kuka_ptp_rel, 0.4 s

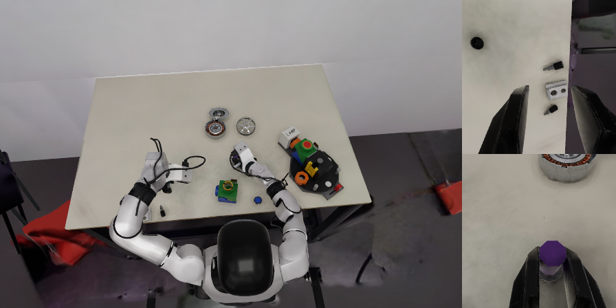R joints -61 -19 51 51 52 16 10, 455 -12 46, 71 51 -49, 58 -81 0, 20. L joints -133 80 -124 -3 -34 24 -82, 269 222 200, 0 -1 -100, -100 3 0, 35. Camera -100 35 1049, 49 -3 -87, -5 -100 0

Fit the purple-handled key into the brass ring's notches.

R: PTP_REL {A1 -0.41, A2 -1.62, A3 -0.56, A4 -3.51, A5 0.80, A6 2.60, A7 -1.24}
R: GRIP(5.3)
L: GRIP(34.9)
